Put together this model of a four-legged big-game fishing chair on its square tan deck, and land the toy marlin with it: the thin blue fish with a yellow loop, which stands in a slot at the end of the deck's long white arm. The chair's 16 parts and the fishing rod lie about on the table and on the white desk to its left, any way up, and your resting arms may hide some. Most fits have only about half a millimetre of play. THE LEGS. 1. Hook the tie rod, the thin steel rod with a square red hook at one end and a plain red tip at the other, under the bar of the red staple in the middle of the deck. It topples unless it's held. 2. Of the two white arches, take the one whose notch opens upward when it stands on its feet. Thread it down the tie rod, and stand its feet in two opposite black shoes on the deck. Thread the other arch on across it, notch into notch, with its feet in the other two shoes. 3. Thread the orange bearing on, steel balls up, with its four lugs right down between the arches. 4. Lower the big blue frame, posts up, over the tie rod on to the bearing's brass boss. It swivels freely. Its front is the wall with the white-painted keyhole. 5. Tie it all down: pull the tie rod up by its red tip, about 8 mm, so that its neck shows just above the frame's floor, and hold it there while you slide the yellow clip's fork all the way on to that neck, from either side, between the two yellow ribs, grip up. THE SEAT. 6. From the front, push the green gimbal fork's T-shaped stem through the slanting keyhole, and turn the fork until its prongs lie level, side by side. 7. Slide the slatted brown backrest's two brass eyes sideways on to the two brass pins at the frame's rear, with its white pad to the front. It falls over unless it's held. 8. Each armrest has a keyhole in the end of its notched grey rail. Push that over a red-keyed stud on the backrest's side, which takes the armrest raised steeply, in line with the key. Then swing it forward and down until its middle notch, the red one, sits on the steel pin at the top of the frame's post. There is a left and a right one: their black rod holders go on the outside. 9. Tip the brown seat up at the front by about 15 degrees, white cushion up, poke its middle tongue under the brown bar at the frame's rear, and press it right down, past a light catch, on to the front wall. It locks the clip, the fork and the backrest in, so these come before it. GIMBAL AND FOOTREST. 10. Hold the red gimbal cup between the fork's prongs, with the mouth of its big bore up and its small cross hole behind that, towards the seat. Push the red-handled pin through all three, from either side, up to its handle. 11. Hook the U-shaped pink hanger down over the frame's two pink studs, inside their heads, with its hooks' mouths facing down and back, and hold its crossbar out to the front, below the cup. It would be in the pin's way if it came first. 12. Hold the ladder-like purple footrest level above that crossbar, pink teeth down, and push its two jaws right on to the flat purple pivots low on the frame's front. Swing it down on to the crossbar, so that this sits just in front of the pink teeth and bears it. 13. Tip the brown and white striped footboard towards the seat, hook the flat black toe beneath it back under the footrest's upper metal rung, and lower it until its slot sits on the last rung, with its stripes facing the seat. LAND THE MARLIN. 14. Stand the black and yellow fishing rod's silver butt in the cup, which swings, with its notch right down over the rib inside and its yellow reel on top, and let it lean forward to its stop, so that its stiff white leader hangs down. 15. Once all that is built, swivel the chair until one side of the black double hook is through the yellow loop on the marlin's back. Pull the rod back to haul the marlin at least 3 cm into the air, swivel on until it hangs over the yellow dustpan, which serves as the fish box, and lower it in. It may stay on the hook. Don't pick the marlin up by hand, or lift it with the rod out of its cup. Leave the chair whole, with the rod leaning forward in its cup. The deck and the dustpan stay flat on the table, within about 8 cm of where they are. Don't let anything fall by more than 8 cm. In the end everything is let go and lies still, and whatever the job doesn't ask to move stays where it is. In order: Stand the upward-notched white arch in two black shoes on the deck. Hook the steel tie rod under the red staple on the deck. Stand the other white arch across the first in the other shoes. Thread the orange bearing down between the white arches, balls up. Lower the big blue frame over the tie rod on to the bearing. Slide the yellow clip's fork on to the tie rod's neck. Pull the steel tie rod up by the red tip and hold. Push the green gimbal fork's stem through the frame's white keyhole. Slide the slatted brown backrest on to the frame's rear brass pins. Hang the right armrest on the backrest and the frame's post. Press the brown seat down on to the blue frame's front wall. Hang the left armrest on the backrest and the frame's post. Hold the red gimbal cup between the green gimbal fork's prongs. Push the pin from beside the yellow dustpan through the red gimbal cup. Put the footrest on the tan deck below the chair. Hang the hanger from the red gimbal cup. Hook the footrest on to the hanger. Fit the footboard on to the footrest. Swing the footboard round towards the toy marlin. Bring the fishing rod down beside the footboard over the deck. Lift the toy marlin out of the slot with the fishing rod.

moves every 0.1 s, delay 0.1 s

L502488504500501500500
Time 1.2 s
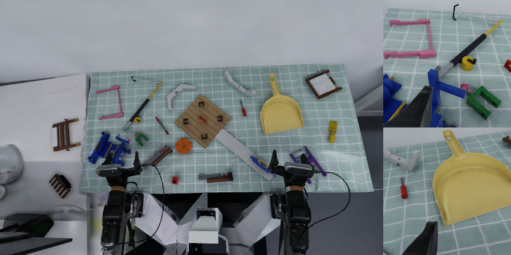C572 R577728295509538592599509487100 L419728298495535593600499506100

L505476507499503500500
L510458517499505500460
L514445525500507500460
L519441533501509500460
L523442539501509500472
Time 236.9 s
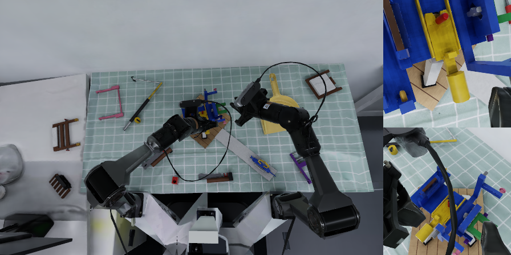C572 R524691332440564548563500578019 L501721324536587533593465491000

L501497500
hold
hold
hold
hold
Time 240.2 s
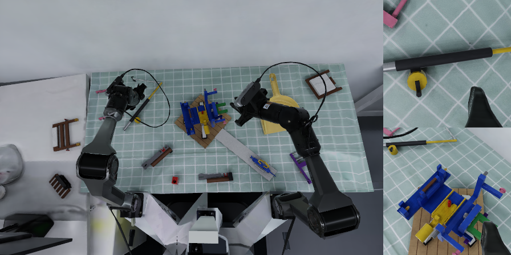C572 R524691332440564548563500578019 L423733356493595531567482572031

L452510496495485501500
L453510494495485501500
L453510493495485501500
L453510491496485500500
L453511489496485500500
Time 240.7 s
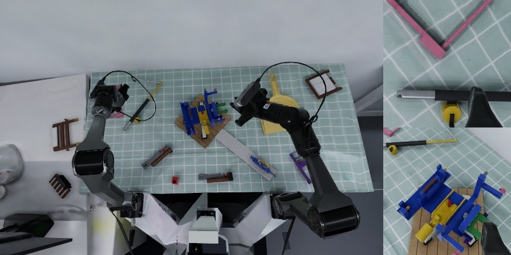C572 R524691332440564548563500578019 L407736355486596526553485583031

L453511488495485500500
L454512486495485500500
L455512484495485500500
L455511483495485500500
L456511481495485499500
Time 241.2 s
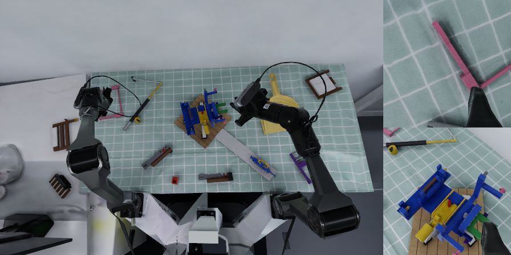C572 R524691332440564548563500578019 L389739351481596519536489593031

L457511479495485499500
L458511478495484499500
L458511476496484499500
L459512475496485499500
L460512474496485499500
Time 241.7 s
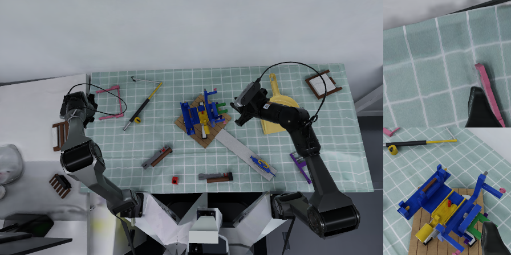C572 R524691332440564548563500578019 L371743342478597511515492599031

L462513471495485499500
L463514470495485499500
L463514469495485498500
L465515468496485498500
L469514470496486498500
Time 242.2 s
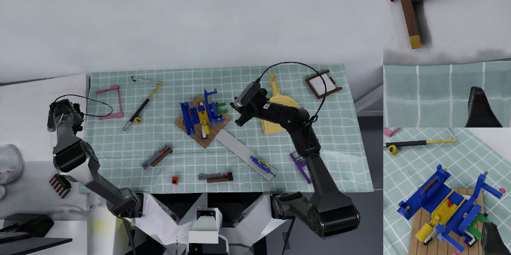C572 R524691332440564548563500578019 L356748332478597502496497600031

L474512474497488499500
L479511478497490499500
L485509484498493499500
L488510487498495499500
L490511489498495499500
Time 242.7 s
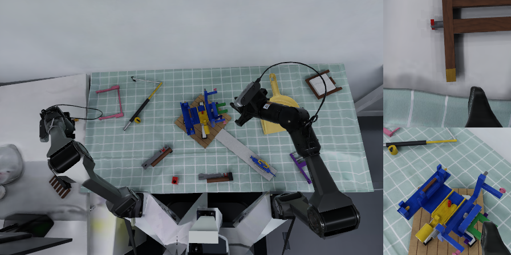C572 R524691332440564548563500578019 L349751325478598498485499599031

L491511489498495499500
L492511489498496498500
L493510490498496498500
L493510490498496499500
L494510490499496499500
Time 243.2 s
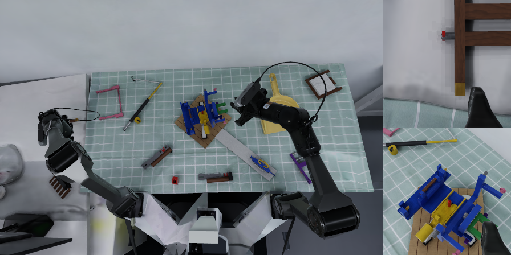C572 R524691332440564548563500578019 L346753322479598496481500598031

L494509491499497499500
L496508492499497499500
L498507493498498498500
L499506494
L499506494
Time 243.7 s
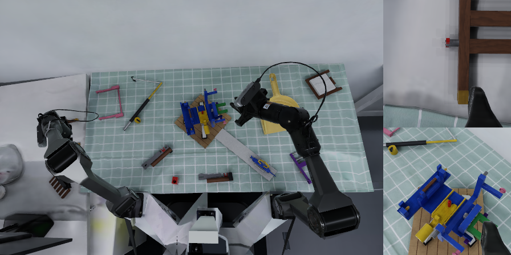C572 R524691332440564548563500578019 L345754321478598496480499598031

L499505495
L499504495
L500502497
hold
hold
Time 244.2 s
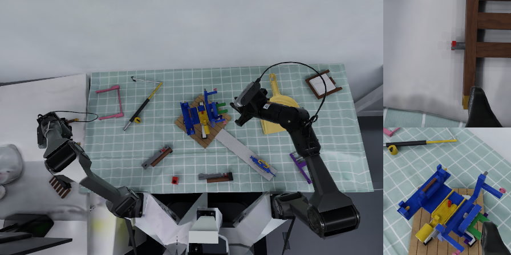C572 R524691332440564548563500578019 L344756320479598495479501598031

hold
hold
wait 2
L499506495
L498512490
L499515487
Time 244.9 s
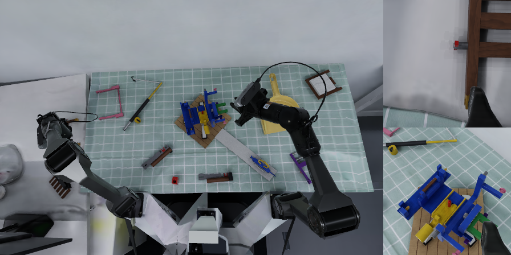C572 R524691332440564548563500578019 L344757318480598494478502597031

L499517490
L498516494
L498515497
L498513497
L499512497
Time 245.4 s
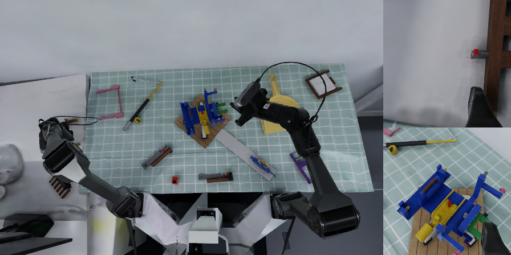C572 R524691332440564548563500578019 L344762316481598494477501597031

L499512497
L499512497
L499510497
L499507497500500501468
L500504498500500501468
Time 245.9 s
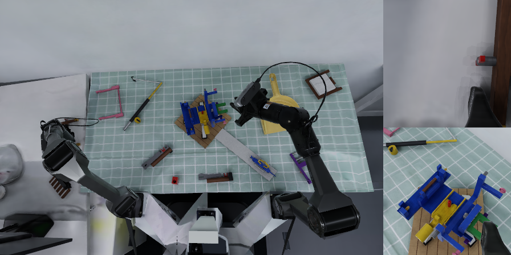C572 R524691332440564548563500578019 L343765315480598494478502597017

L500503498500501501483
L501503499500500501491
L501503499500500501491
L502503499500500500491
L502503499
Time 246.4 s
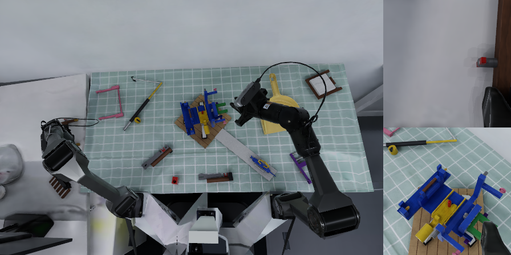C572 R524691332440564548563500578019 L343765315479598494478501598009

L502503499
L502502499
L502502499
L502502499
L502502499
L502502499
L501502499
L501502499
L501502499
L501502499
hold
L501501499
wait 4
L501494499
L500488500
L500481500
L500475500
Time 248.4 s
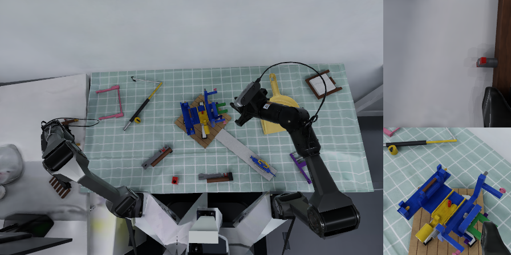C572 R524691332440564548563500578019 L343765315479598494478501598009

L499470501
L496465503501501503491
L493461507503501504491
L491458510504501505491
L489464511505501506491
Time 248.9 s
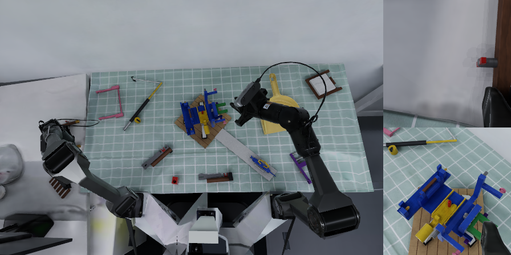C572 R524691332440564548563500578019 L346760312484598490478506597009

L489470510505500506491
L489476510505500505491
L489477510504500505491
L489478510504501505491
L489478510505501506491
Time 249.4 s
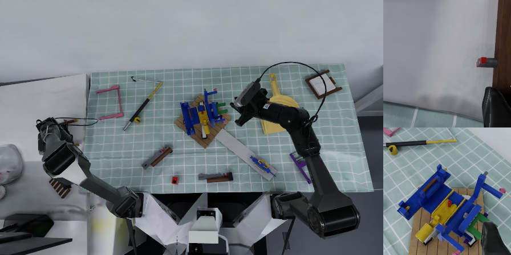C572 R524691332440564548563500578019 L346758313484598491478506597009

L491482508504501505491
L494488505503500503491
L497494503
L498498500
hold
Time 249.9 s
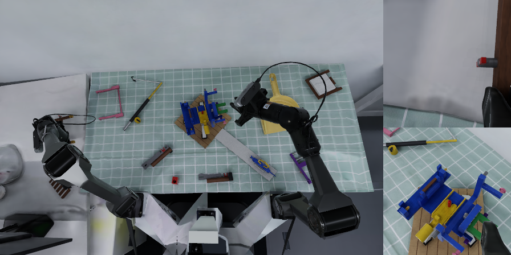C572 R524691332440564548563500578019 L344753315480598495478501598009

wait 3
R506504492500500501500 L505494506500504500491
R512507485499500502500 L509487512500508500491
R518512474500499505500 L515485520501513499491
R521515467500500507500 L521486526502516499491
R518514468500499507500 L521490524502516498491
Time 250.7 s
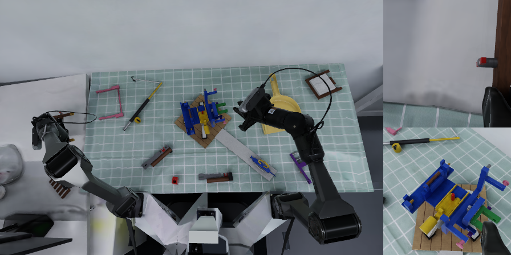C572 R527693327438562548562502578019 L345749318479598497486500599009

R515514466502500508500 L522492523502516499491
R514514464505501510500 L523492524502517499491
R513514465506502510500 L523493523502516499491
R511515466509503512500 L527493526502519499491
R509516466512505513500 L531491528502521499491
